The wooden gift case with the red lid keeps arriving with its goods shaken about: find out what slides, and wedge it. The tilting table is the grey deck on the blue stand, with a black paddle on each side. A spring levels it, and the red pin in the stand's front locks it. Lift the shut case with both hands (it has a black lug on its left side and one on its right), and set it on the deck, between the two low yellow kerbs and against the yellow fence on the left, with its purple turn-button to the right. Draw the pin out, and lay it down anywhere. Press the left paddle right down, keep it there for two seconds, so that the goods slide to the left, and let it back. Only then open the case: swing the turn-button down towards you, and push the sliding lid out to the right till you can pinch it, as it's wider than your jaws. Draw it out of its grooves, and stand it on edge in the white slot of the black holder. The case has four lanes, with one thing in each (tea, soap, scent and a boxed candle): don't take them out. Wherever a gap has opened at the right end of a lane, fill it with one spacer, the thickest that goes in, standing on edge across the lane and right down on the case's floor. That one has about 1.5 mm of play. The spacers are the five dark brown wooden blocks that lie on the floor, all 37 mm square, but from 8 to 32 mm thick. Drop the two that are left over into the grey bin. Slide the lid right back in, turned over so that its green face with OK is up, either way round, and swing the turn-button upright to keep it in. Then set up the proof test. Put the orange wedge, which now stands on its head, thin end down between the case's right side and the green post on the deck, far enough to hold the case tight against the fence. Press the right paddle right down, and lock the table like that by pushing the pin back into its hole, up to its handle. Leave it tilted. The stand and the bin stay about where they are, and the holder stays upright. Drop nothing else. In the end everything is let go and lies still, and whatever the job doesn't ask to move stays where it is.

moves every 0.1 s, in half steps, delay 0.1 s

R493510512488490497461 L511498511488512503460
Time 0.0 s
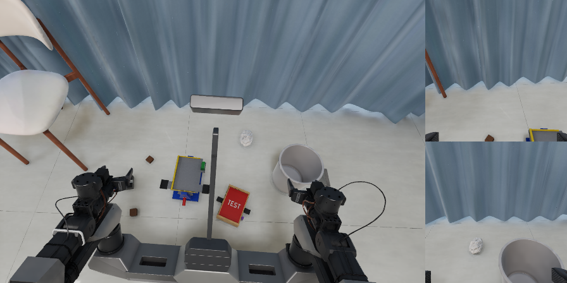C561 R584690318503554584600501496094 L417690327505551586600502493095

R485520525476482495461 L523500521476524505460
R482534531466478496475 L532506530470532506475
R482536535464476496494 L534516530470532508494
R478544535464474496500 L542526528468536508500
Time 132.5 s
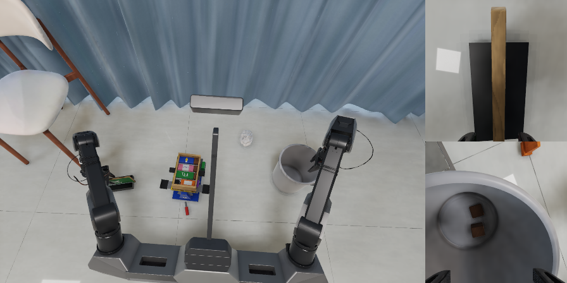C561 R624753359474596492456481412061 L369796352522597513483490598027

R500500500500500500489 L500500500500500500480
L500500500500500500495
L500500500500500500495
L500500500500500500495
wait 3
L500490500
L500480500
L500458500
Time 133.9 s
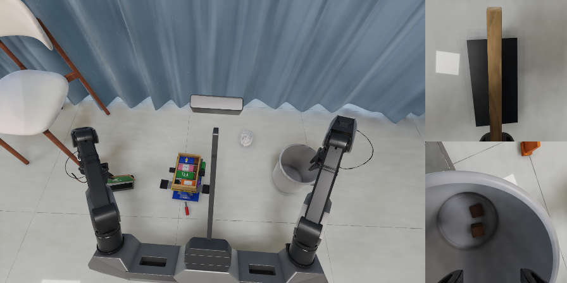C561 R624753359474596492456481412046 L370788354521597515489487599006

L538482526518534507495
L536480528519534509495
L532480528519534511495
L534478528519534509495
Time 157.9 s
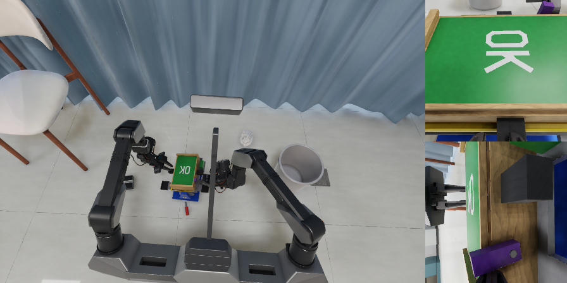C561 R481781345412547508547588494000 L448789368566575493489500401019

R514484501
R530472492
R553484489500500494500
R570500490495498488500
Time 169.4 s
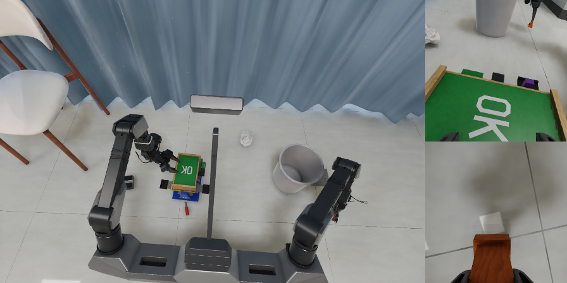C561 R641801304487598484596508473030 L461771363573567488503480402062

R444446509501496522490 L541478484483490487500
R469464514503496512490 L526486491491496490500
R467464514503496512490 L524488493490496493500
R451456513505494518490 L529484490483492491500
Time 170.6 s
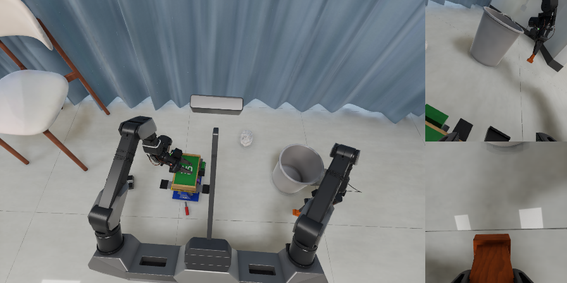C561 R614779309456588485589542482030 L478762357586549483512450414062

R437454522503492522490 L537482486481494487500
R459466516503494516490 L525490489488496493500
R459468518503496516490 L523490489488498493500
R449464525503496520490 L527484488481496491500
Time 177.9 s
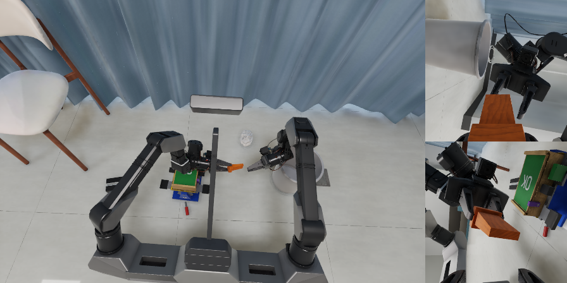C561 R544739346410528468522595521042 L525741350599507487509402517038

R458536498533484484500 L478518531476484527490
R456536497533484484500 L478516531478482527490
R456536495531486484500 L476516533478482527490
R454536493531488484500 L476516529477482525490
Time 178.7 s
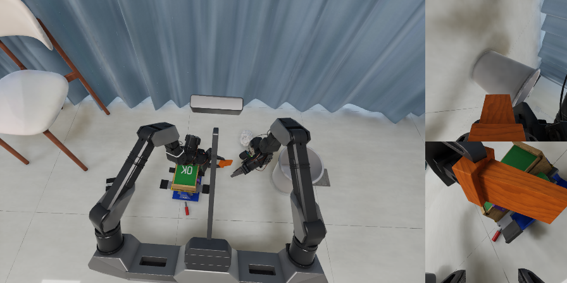C561 R527757347427564475537567565042 L516750360590543502536424555038

R451538483529494482500 L474516530479480525490
R451538481529494482500 L474514532482478527490
R452538475529492482500 L474512530481478525490
R452538473529494484500 L474510528481478525490
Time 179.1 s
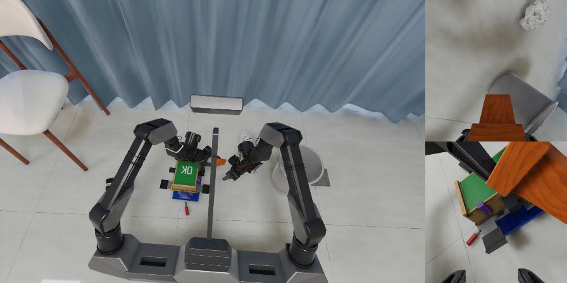C561 R518765347437577490542544580042 L511754364579561505540442571038

R452538471529494484500 L471514526481478525490
R454538469529494482500 L471512526481478525490
R454538467529496482500 L469514526481478525490
R456538464529496484500 L469512524483478525490
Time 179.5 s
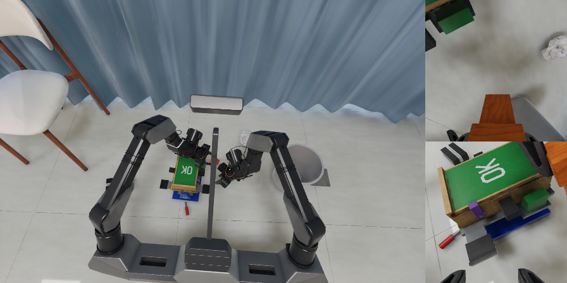C561 R510771345448585510545518588042 L505758367566575505538461584038

R458540460527496484500 L467512524484476527490
R476528467513496489500 L467514522484476527490
R490516473502496496500 L469512522483476525490
R504506492 L469512518485478523490
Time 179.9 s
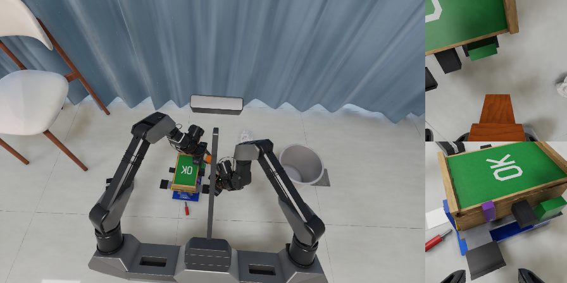C561 R503776341454586522544501590042 L499761370550587504529480594038

R504502498 L473514514487482521490
R504502498 L477514511489484519490
R506502498 L486508509495490510490
R504502500 L488506507496492508490
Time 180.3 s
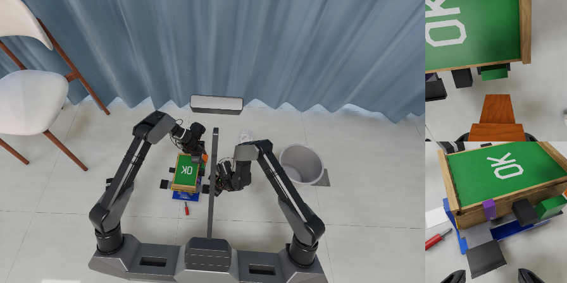C561 R503776340454586522544500590042 L494763371538593500520492598038

L484508507495490510490
L482508507495488510490
L482510507495488510490
L482508507495490512490
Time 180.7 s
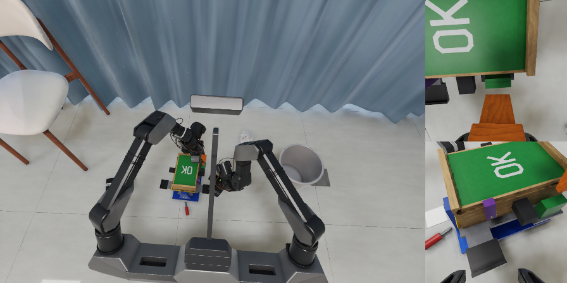C561 R503777340455586522544500590042 L492764372532595498514497599038

L488506507496492508490
L494504506
L494504504
L496502504
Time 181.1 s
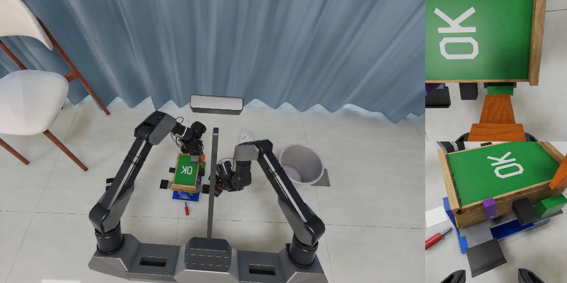C561 R503777340455586522544500590042 L490765372529596497511500599038

L496502504
L496502504
L496502504
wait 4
R500500500500500500460 L498518500500502502490
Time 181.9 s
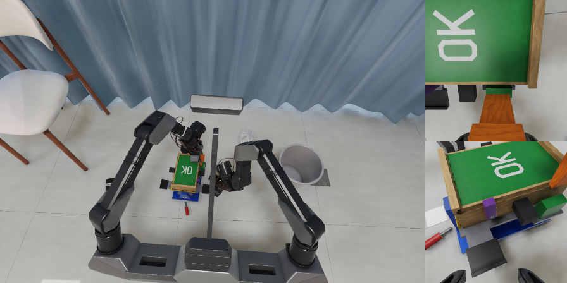C561 R503777340455586522544500590042 L490765373528596497510500599038

R500500500500500500460 L496536500
R500500500500500500473 L492536496
R500500500500500500493 L488526497
L494518498
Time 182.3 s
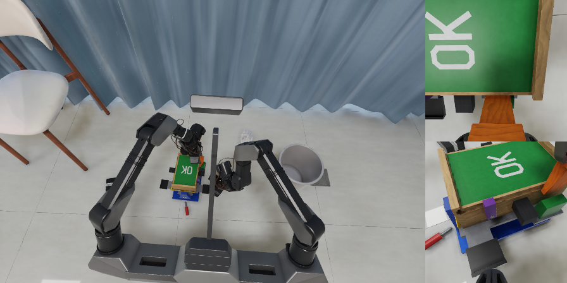C561 R503777340455586522544500590000 L488770373527596497510500599038

L498520500
L500528498498502502490
L500532496
L502528498
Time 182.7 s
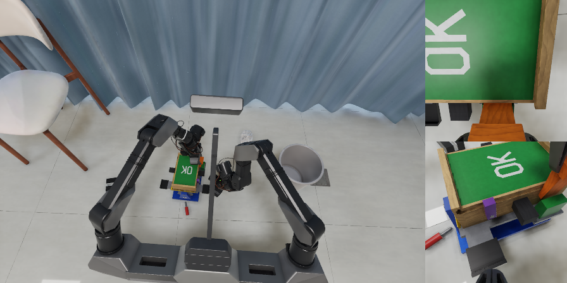C561 R503777340455586522544500590000 L488774373527596497510500599038

L502522496500502502490
L504518498502500504490
L504516500
L504512498500502504490
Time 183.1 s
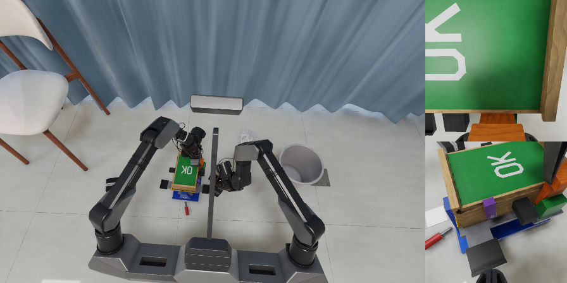C561 R503777340455586522544500590000 L488778373525597497510500599038

L506512498500502506490
L506514498500502508490
L506514496500500506490
L504512496
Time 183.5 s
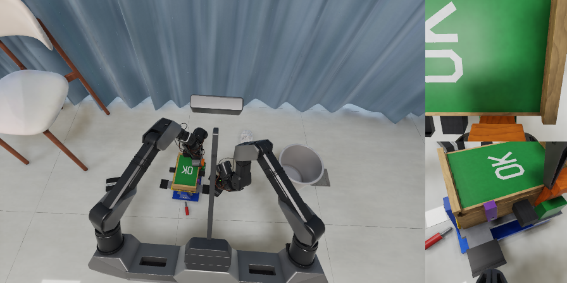C561 R503777340455586522544500590000 L489779373521598498511500599038

L502510496
L502508496
L502508496
L502508496
L500508496
L500508496
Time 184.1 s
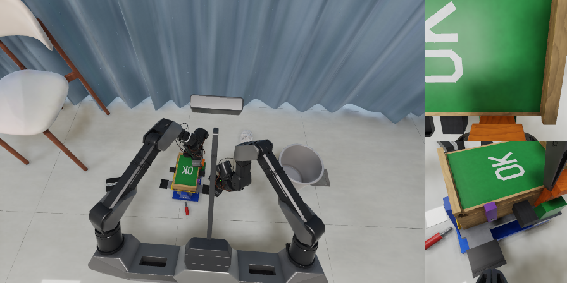C561 R503777340455586522544500590000 L489780373521598498511500599038

L500506498
L500504500
L498504498
L496504496
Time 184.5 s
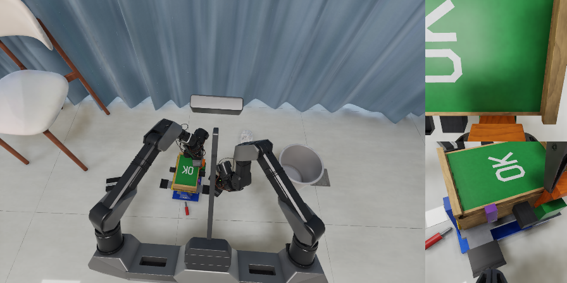C561 R503777340455586522544500590000 L490780373521598498511500599038

L496502498
hold
L498502500500500502515
L498502500500500502515
L498502500500500502512
L504492502
L506488506
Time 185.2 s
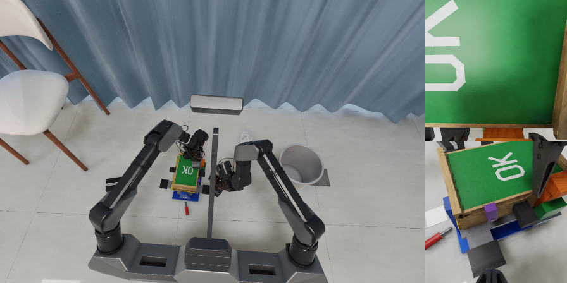C561 R503777340455586522544500590000 L489783372519598497510501599051

L506488504
L504492502
L500484502
L496474500
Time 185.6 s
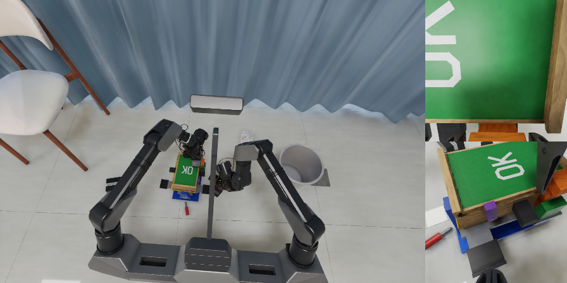C561 R503777340455586522544500590000 L489781373520598498510500599051

L492456502
L492446500
R488526501505500512500 L497448476502514498500
R474554501509500522500 L499456450504526496500
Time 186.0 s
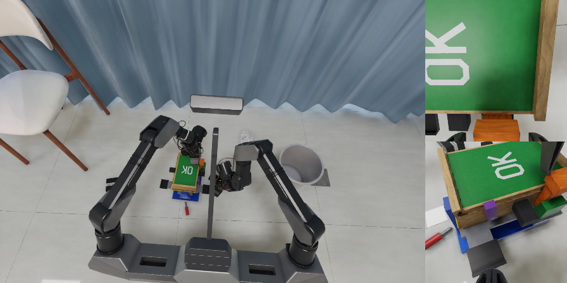C561 R502777341453585523544500590000 L487774373519598498511499599051

R488556493503500512500 L501474454502520498500
R491556486501498510500 L501488448502518496500
R482550497507498516500 L502494438506524492500
R484552501507500516500 L502496424502526494500
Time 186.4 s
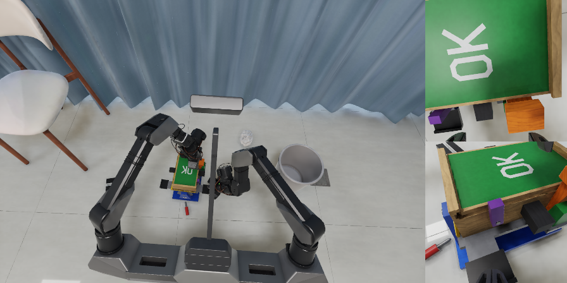C561 R498785341443578527543500590000 L486770364522598499526495596051

R491552488500500508500 L502502422500524494500
R492544492 L502508424502526492500
R490536497 L497512420502526492500
R494528500 L495518418502526494500
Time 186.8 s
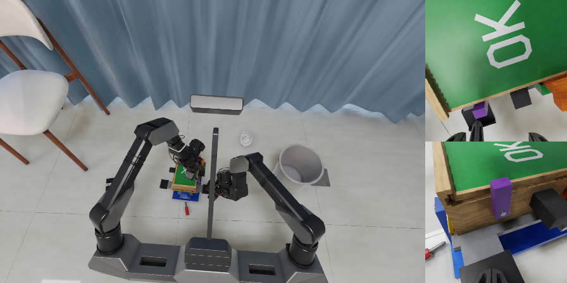C561 R496793341439574529543501590000 L486771350525597497542492590051

R502524498 L493524418504528496500
R504520498 L491526420502526498500
R504524498 L486534423502528502500
R504526496 L482540427506530504500
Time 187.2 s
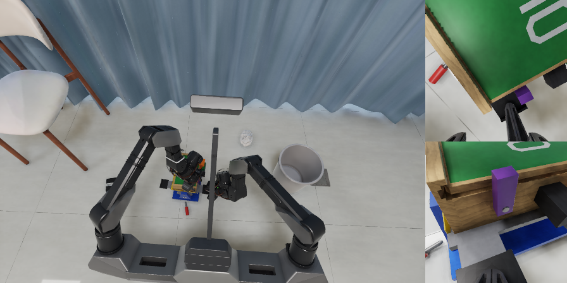C561 R495797341439574529543501590000 L485775337528596497557486581051

R506524496 L484536437506524504500
R506528494 L480542439506526508500
R506532494 L479550443511530511500
R506526494 L483538455506520508500
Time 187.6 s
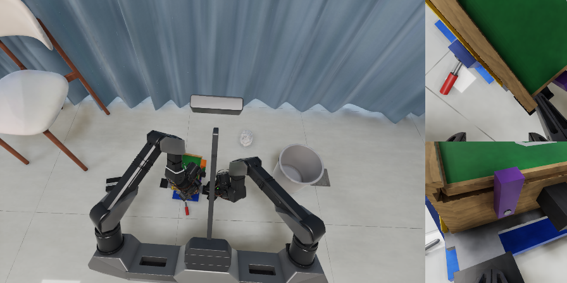C561 R495800342438573529543501590000 L482782328524597500572483568051

R506528492 L479544455507522512500
R504532494 L476554463515528515500
R504538494 L475566455513530519500
R504538494 L471570454513530521500
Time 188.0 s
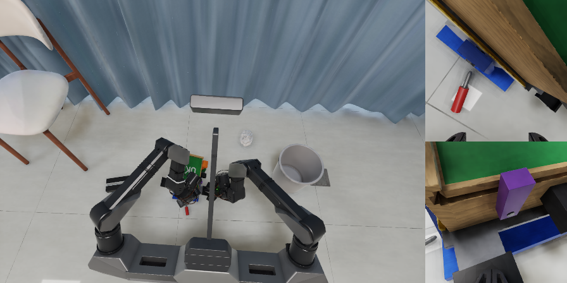C561 R494804342438573529543501590000 L478791322514599506583484553051

R504534494 L476566463513526519500
R504528492 L482558469511520517500
R506524494 L487548475509518514500
R508520494 L495528484504510506500
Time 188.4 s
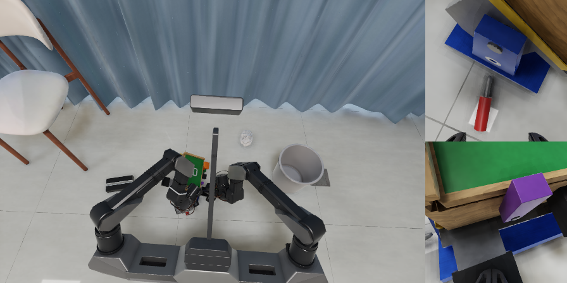C561 R493807342438573529543501590000 L473803317502599514593493537051

R508518494 L495522486504508506500
R508516492 L496522492506508506500
R508514492 L497524488506508506500
R510514493 L495520488504508506500
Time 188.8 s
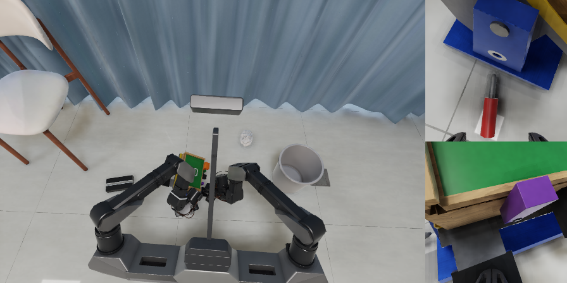C561 R492808342438573529543501590000 L471807316498598518595496532051

R510514493 L499518490502508504500
R508516494 L500516492502506504500
R508514492 L498516492504506504500
R506514492 L498514492504508504500
